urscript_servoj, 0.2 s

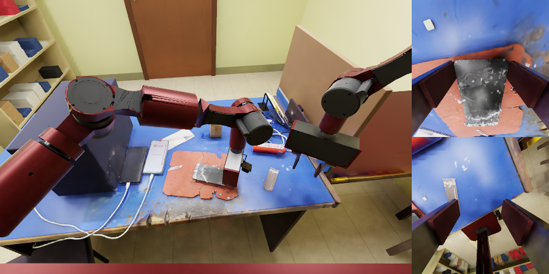R joints 40 97 -63 -101 -29 -35 -103, 445 -297 107, -1 0 -100, -49 -87 1, 56. L joints -13 118 29 -56 -122 70 32, 464 -81 30, -1 1 -100, -96 28 1, 67. Torso joints 502. Base. Camera 94 -1 605, 70 1 -71, 0 -100 -2
servoj([0.6949, 1.6969, -1.1036, -1.7601, -0.5026, -0.6036, -1.8033]) # right
rq_move(100) # right
servoj([-0.2244, 2.0586, 0.5120, -0.9692, -2.1225, 1.2135, 0.5529]) # left
rq_move(70) # left
set_torso([0.502])
set_base([0.000, 0.000, 0.0000])

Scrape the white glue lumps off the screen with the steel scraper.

servoj([0.6885, 1.7034, -1.1025, -1.7524, -0.5027, -0.6035, -1.8020]) # right
rq_move(101) # right
servoj([-0.2298, 2.0440, 0.4936, -1.0203, -2.0977, 1.2063, 0.6524]) # left
rq_move(181) # left
set_base([0.000, 0.000, 0.0006])
